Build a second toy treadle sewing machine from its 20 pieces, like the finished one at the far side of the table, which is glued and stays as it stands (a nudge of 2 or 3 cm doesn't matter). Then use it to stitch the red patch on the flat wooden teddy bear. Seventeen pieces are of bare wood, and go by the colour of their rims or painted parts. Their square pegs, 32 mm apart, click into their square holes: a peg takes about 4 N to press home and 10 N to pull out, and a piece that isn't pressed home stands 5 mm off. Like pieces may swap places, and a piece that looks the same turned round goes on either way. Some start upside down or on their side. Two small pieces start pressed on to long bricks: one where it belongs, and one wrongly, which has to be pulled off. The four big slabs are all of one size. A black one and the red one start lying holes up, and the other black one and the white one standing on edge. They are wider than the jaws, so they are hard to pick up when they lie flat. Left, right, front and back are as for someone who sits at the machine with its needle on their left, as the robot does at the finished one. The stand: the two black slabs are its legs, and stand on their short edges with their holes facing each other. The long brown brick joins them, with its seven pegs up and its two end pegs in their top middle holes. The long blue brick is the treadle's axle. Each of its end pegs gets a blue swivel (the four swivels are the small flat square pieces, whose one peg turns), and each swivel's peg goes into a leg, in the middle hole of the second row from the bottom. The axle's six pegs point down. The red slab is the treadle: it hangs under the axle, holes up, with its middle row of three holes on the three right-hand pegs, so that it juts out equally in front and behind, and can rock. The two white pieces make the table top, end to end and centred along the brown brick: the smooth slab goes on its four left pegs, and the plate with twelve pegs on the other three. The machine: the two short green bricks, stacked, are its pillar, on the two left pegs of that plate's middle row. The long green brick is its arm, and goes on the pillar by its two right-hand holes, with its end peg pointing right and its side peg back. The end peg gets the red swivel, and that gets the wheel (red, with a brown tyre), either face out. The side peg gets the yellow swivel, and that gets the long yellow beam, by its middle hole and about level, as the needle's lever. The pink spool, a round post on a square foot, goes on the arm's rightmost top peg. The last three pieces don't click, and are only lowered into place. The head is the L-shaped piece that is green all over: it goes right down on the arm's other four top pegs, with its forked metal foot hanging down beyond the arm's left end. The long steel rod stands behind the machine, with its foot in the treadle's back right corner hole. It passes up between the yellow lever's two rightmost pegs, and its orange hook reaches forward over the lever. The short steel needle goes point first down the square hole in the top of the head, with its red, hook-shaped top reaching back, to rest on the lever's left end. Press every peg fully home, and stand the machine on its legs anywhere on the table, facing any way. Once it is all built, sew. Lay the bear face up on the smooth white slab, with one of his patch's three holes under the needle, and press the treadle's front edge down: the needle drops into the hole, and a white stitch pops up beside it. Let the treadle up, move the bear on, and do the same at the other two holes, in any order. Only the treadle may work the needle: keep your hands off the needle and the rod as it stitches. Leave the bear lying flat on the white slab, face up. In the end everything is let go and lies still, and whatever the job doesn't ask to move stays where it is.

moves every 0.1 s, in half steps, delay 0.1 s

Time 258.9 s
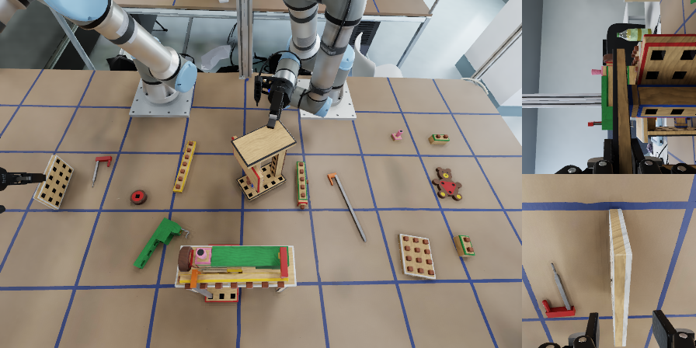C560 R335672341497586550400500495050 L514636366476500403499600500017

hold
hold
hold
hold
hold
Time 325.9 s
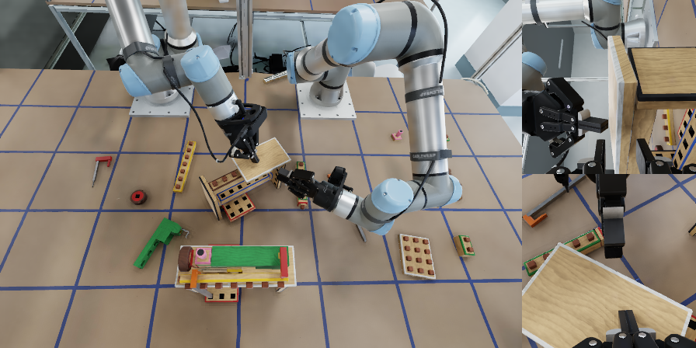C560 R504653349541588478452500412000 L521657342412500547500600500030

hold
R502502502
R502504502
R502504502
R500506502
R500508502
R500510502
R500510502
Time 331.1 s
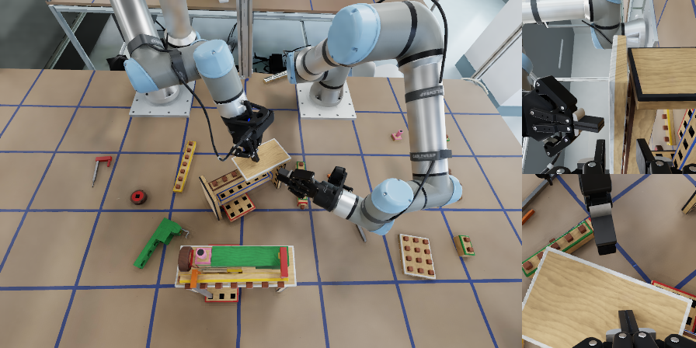C560 R504652349528594482438503422000 L521657342412500547500600500030

R504502508528542530500
R504502508528542530500
R504502508528542530500
R504502510526542530500
R502502510526542530500
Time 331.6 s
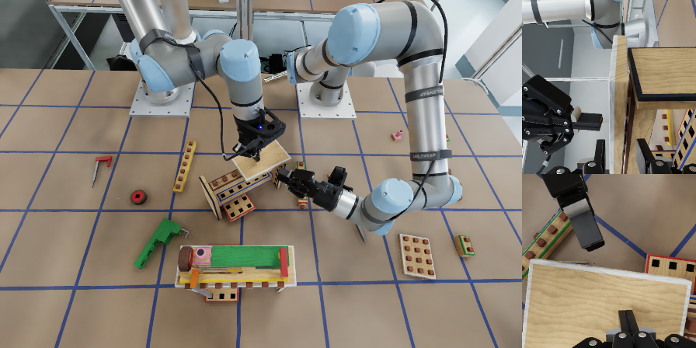C560 R504652350512599491423503436000 L521657342412500547500600500030

R502502508520530522500
R502502506514520514500
R502502504508512508500
R502504502504506504500
R502504502
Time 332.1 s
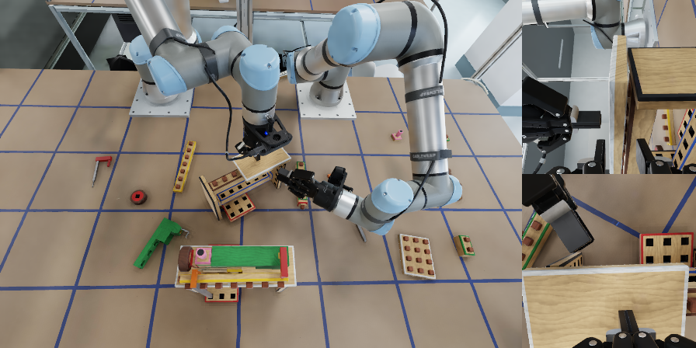C560 R504652351501600500415500448000 L521657342412500547500600500030

R502504502
hold
hold
hold
hold
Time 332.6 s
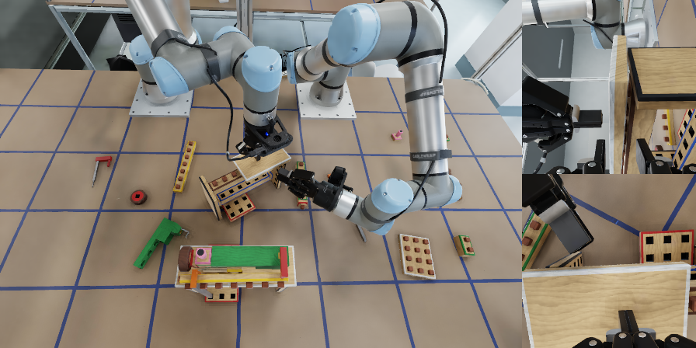C560 R505652351500600500414500449000 L521657342412500547500600500030

hold
R500504500
R500510500
R500510500
R500512502
R500514502
R500512502
R500512500
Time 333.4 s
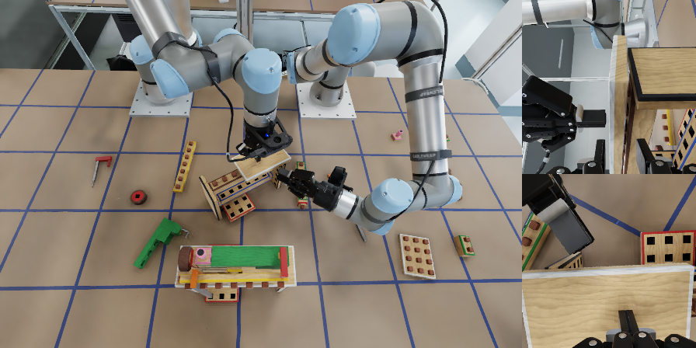C560 R505654351500600500414500449000 L521657342412500547500600500030

R500510500
R500508500
R500506500
R500506500
R500506500
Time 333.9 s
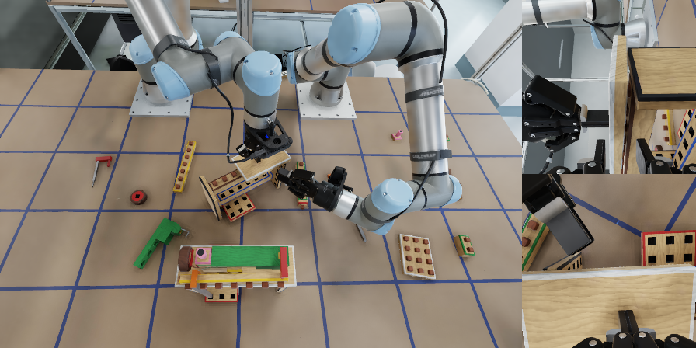C560 R505655351500600500414500449000 L521657342412500547500600500030

R500506500
R500506500
R498508502
R498510502
R498512502
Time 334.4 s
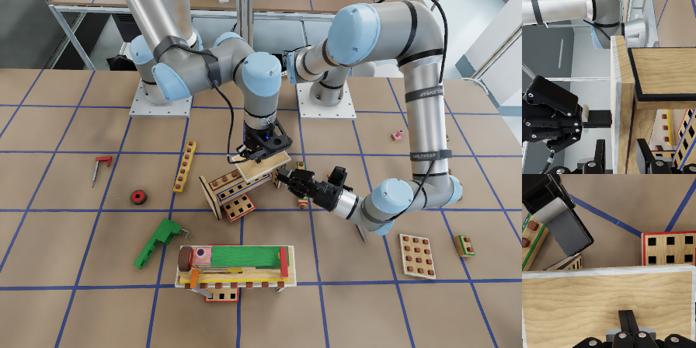C560 R505656351500600500414500449000 L521657342412500547500600500030

R498510502
R498510502
R498510502
R498510502
R500508500
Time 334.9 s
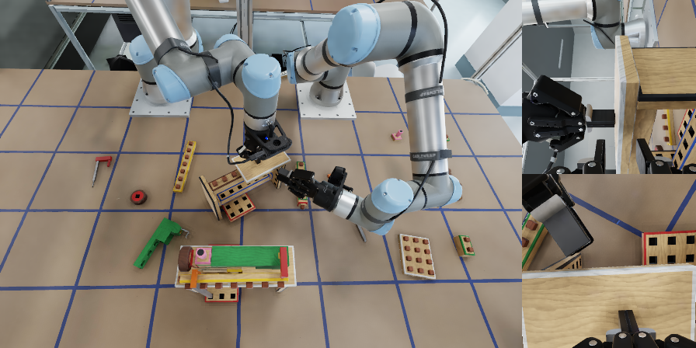C560 R505657351500600500414500449000 L521657342412500547500600500030

R500500500
hold
R500498500
R500496502
R500494502
R500494502
R500482502 L510500496
R500470500 L520502492500498498500
R500460500 L532502486502496496500
R500458500 L534502484502496496500
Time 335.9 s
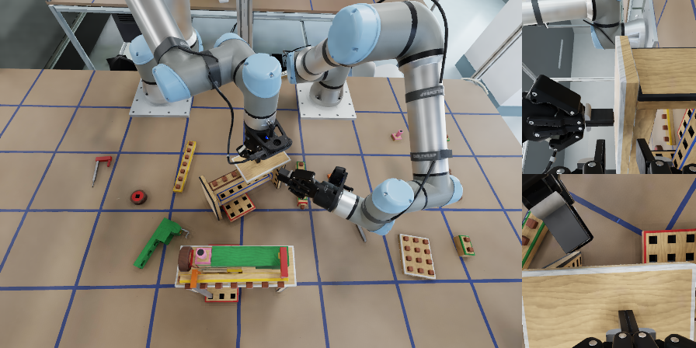C560 R505655351500600501414500449000 L522657341412500547500600500030

R490460500 L540504484504494492540
R480462500 L542504484504492490540
R470464498 L544504484506488488540
R462466498 L546504486506488486540
R460468498 L548502486508486486540
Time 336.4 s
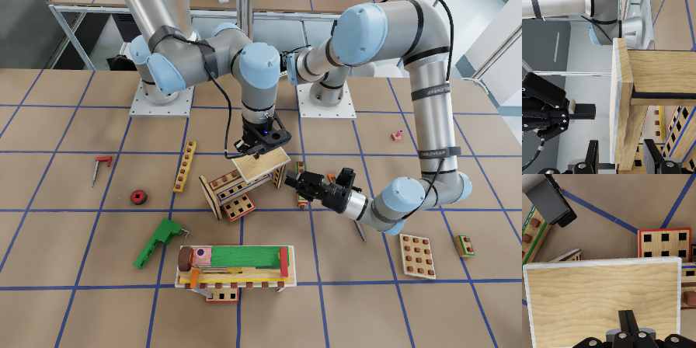C560 R503650351500600501414500449000 L528658339410503543505600503057

R458470500 L548504486508486486531
R454476500 L546504486508486486518
R452482500 L544504486506488488518
R450488500 L542502486506488488508
R450492500 L540502488506488488500
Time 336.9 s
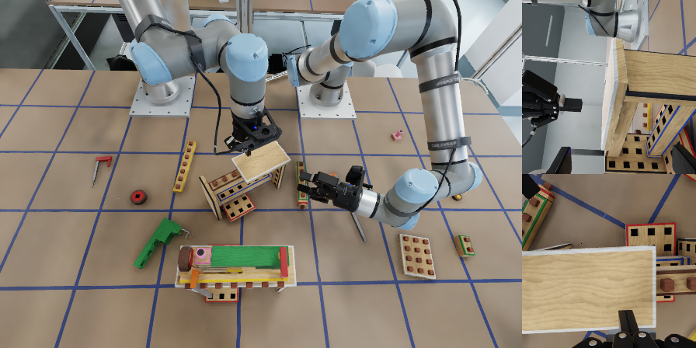C560 R496647351500600500414500449000 L534659337408508537511599507088

R450494500 L540502488506488488500
R450496498 L540502488506488488500
R450496498 L540502488506488488500
R452496498 L538502488506490490500
R452496498 L538502488506490490500
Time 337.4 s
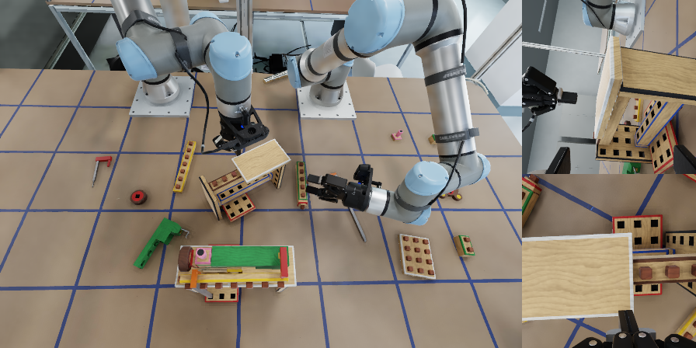C560 R489647351500600501414500449000 L540659335406512533516598511088

R452498500 L538504488506490490500
R452498500 L540504488506488488500
R450498500 L540504490506488488500
R450498500 L540504490506488488500
R450498498 L540502490506488488500
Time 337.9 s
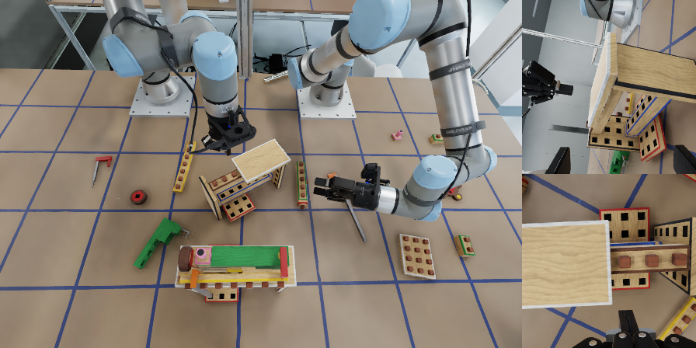C560 R481647351500600501414500449000 L546660333405517527521596516088

R450498498 L540502490506488488500
R452498498 L538502490506490488500
R452498500 L538502490506490488500
R452500500 L538504490506490488500
R452500500 L540504490506490488500
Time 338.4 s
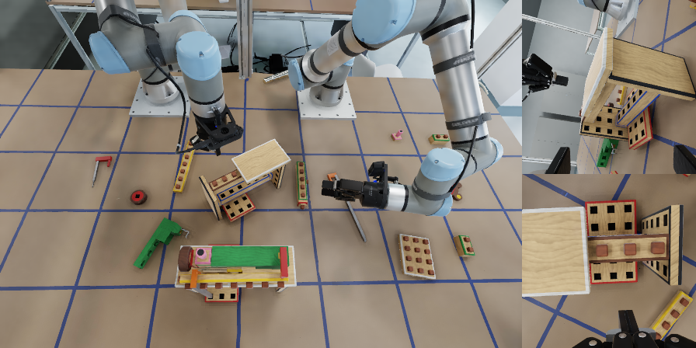C560 R474647351500600501414500449000 L551661332405522523526594520088

R450500500 L540504488506490488500
R450498498 L540504488506488488500
R450498498 L540504488506488488500
R450498498 L540504490506488488500
R452498500 L538502490504490490500
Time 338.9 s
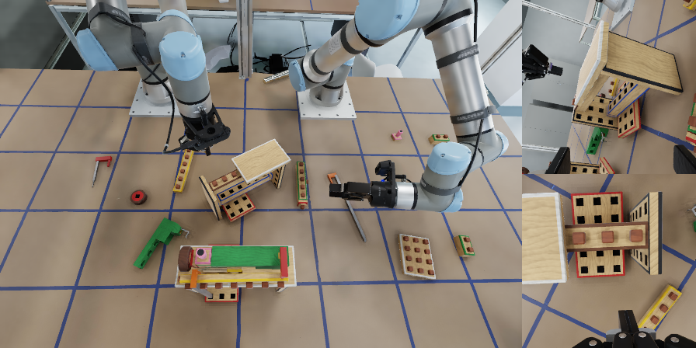C560 R467647351500600501414500449000 L557662330405527518531592525088

R452500500 L538502490504490490500
R452500500 L538502490504490490500
R452500500 L540502490506490488500
R450500500 L540504490506488488500
R450498500 L542504490506488488500
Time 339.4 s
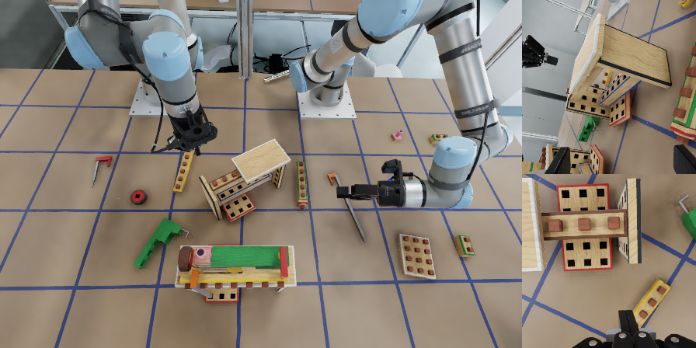C560 R460648351500600501414500449000 L562662328406531514534590529088

R450498498 L542504490506488488500
R450498498 L542504490506488488500
R452498498 L538502490506490488500
R452500500 L538502490506490488500
R452500500 L538502490506490488500
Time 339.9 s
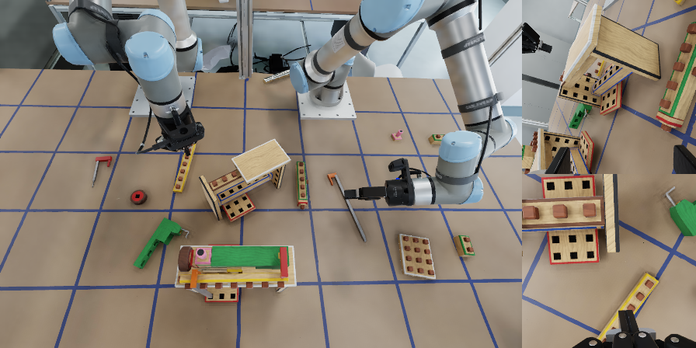C560 R452648351500600501414500449000 L568663327408537510538586534088

R452500500 L540504490506490488500
R450500500 L540504490506488488500
R450500500 L540504490506488488500
R450500500 L540504488506488488500
R450498498 L540502488506488488500
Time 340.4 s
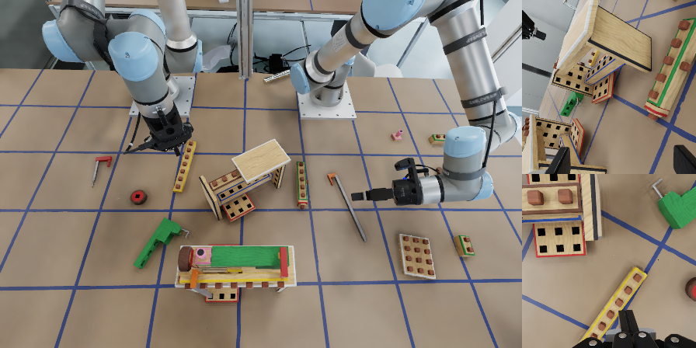C560 R445648351500600501414500449000 L574664325410542506541582539088

R454498498 L538502490506490490500
R452498498 L540502490506490490500
R452500500 L540502490506490490500
R452500500 L540504490506490488500
R450500500 L542502488506488488500
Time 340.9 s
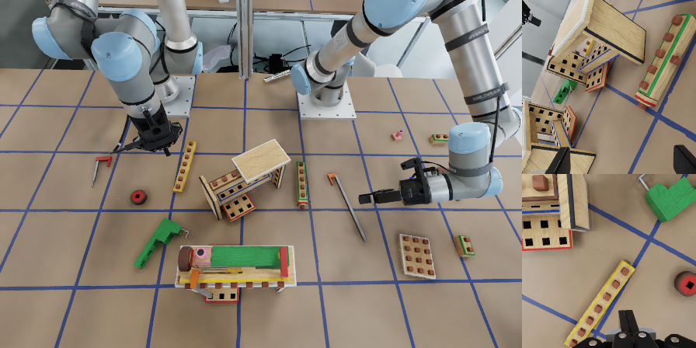C560 R438648351500600501414500449000 L580665324412547503543579544088

R450500500 L542502488506488488500
R450500500 L542502488506488488500
R450500500 L540504490506488488500
R452498500 L538504490506490488500
R452498500 L538504490506490488500
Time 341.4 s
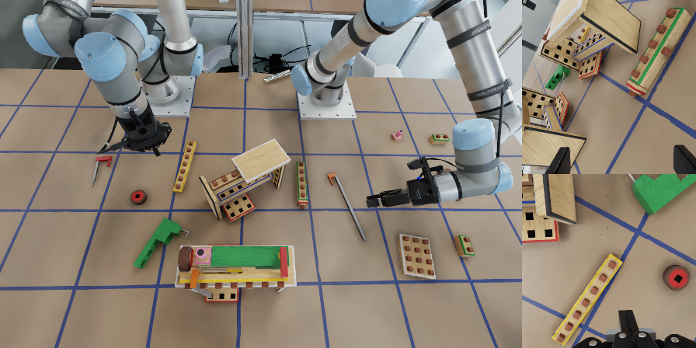C560 R431649351500600501414500449000 L585665322414552499545575549088

R452498500 L540504490506490488500
R452500498 L540502490506490488500
R452500498 L542502490504488488500
R450500498 L542502488504488488500
R450500500 L542502488506488488500
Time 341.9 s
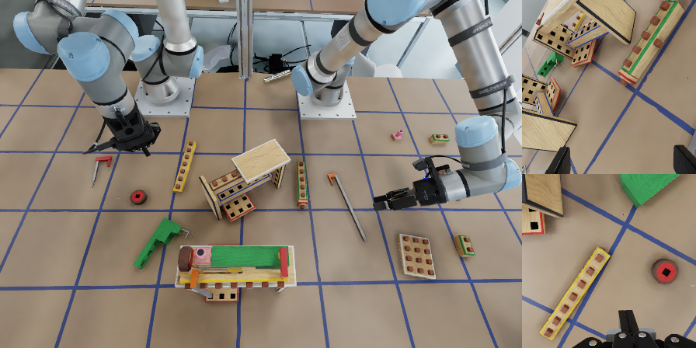C560 R424649351500600501414500449000 L591666320418557497547571553088

R450500500 L542504490506488488500
R452500500 L540502490506490490500
R452500500 L540502490506490490500
R452500500 L540502490506490488500
R452498500 L540502490506490488500
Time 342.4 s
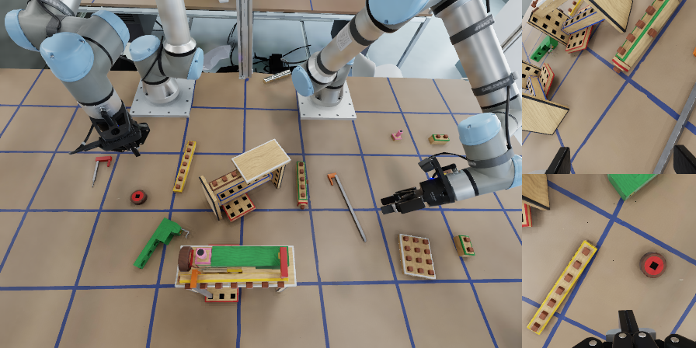C560 R416650351500600501414500449000 L597667319422562494547566559088

R452498500 L542502490506488488500
R450498500 L542502488506488488500
R450500500 L542502488506488488500
R450500500 L542502488506488488500
R452500500 L540502490504490488500
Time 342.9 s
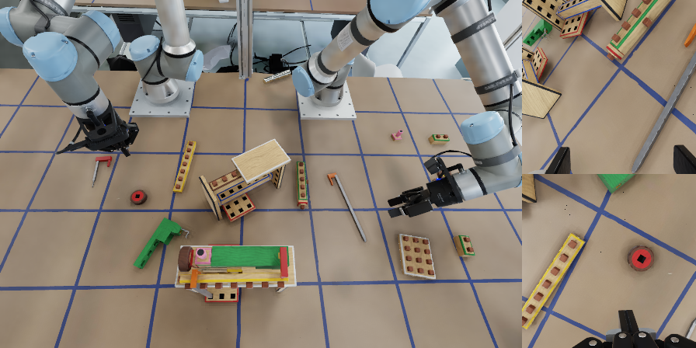C560 R410650350500600501414500449000 L602668317425566492547561563088

R452500498 L540502490504490488500
R452500498 L542502490504490488500
R452500498 L542502488506490488500
R452500500 L542502488506488488500
R450500500 L542502488506488488500
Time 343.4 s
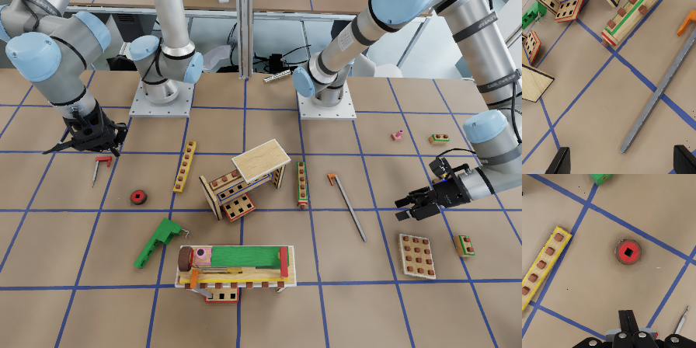C560 R402650350500600501414500449000 L608669316430571490548557567088

R450500500 L542504488506488488500
R450500500 L544504490506488488500
R452500500 L540504490506490488500
R452500500 L540504490506490488500
R452502500 L540506490506490490500
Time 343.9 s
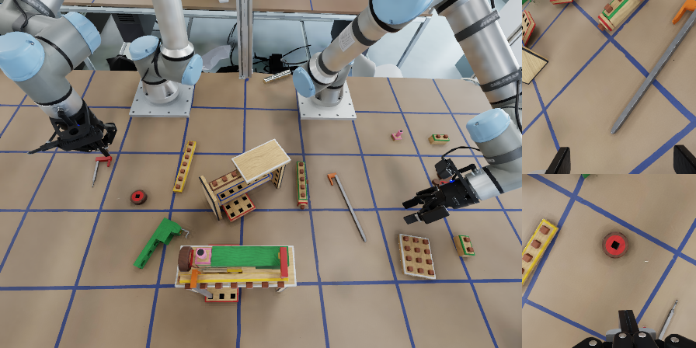C560 R394650350500600500414500449000 L614669314436576488547551572088

R452502500 L542506490506488490500
R452502500 L542506490506488490500
R450502498 L542506490506488488500
R450500498 L542506490506488488500
R450500498 L542506488506488488500
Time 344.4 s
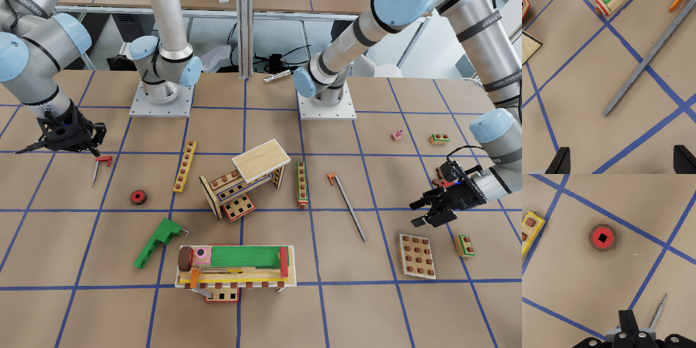C560 R387651350500600501414500449000 L620670312441580487545546576088

R452498498 L540506490506490488500
R452500498 L542506490506490488500
R452500498 L542506490506490488500
R450500498 L542506490506488488500
R450500498 L542506490506488490500
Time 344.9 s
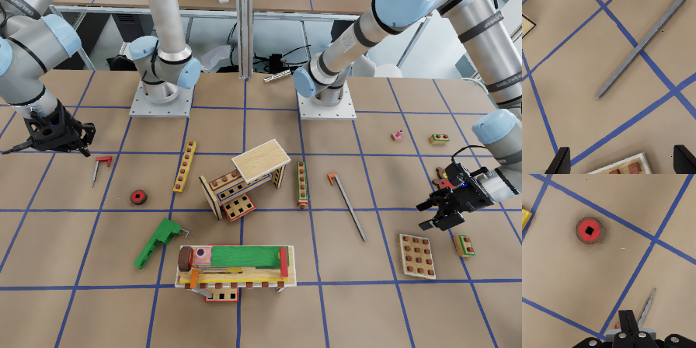C560 R381651350500600501414500449000 L625671311446583486544542579088

R450500498 L542506490508488490500
R448500498 L542506490508488490500
R448498498 L544506490508488488500
R452498498 L540504490506490488500
R452498498 L540504490506490488500
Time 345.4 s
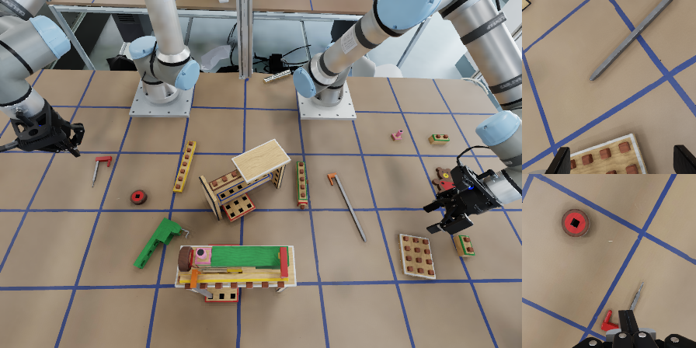C560 R373651350500600501414500449000 L631671309452586486541536584088

R452500498 L540504490506490488500
R450500498 L542506490506490488500
R450500498 L542506490506488488500
R450500498 L542506490506488488500
R450500498 L542506488506488490500
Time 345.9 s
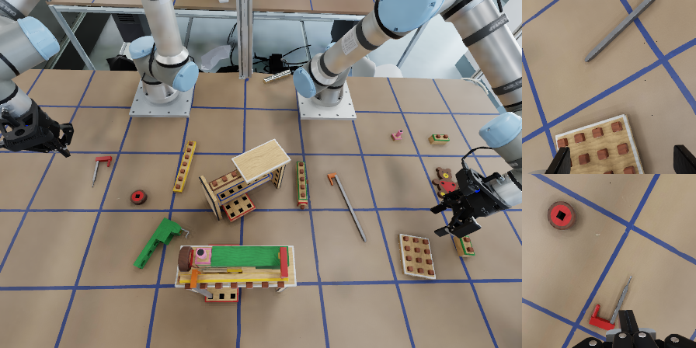C560 R366652350500600501414500449000 L638672308459590487539531587088

R448500498 L542506488506488490500
R452500498 L540506490506490490500
R452498498 L540506490506490490500
R452498498 L542506490506490488500
R450498498 L542506490506488488500
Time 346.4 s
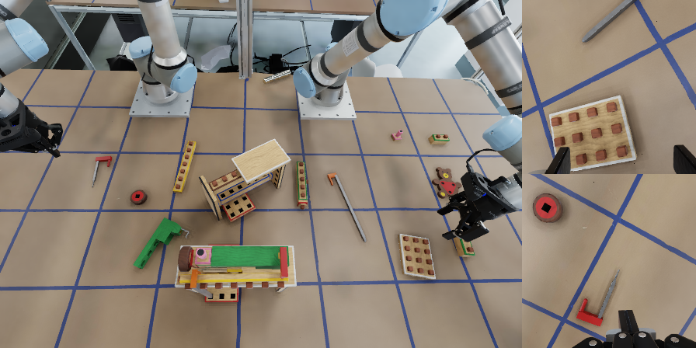C560 R359652350500600501414500449000 L643673306464592487536526590088

R450500498 L542506490506488488500
R448500498 L542506490506488488500
R448500498 L542506490506488488500
R448500500 L542506490506490488500
R452500500 L538504490506490490500
